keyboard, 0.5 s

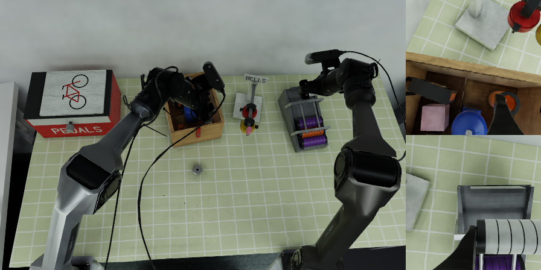R 368 764 505, 0 92 39, 98 -7 16, 84. L 47 760 438, 48 85 22, 41 0 -91, 36. Camera 909, 4 91 42, 100 -4 0

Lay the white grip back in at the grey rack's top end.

R> a3 f38 w14 e1 l3 x14 L> x1
